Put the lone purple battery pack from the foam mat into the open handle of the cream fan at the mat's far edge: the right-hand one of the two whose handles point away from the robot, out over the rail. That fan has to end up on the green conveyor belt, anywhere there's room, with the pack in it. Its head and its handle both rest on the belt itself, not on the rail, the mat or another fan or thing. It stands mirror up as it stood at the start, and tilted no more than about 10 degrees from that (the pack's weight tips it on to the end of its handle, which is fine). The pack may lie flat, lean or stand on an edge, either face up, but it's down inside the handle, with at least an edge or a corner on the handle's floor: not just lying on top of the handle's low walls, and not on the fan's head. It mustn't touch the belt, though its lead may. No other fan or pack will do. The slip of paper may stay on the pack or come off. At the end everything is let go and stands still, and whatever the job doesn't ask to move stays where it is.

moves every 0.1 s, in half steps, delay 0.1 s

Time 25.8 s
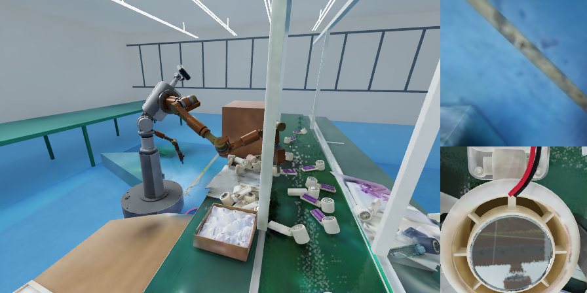C520 R587639512512599495510494401056e502596493 L385743772520597509542499409084e303628739 E448562

R525542497
R506540500
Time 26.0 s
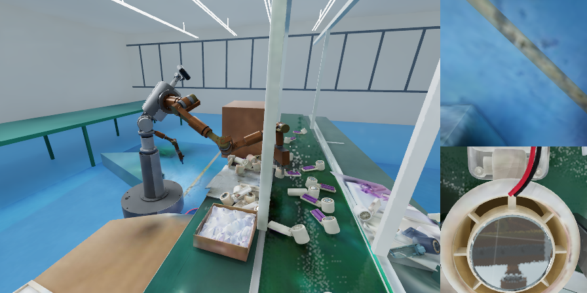C520 R592642511512599493510492401056e505596496 L385743772520597509542499409084e302628739 E448562

R499532503
R500524500
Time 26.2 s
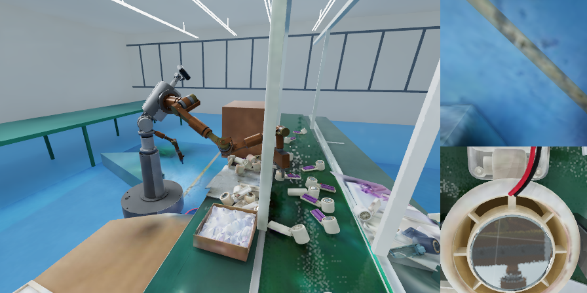C520 R592647512511599493510492401056e504598497 L385743772520597509542499409084e302628739 E448562

R499514498
R500504500
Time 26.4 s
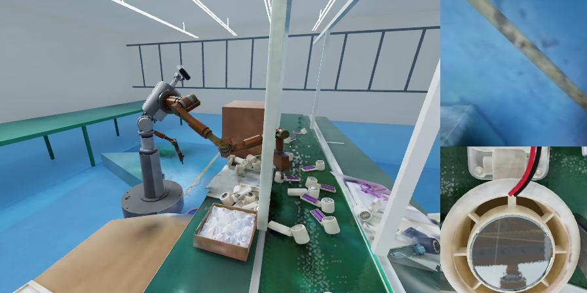C520 R592650512511599494511492401056e504598497 L385743772520597509542499409084e302628739 E448562

hold
hold
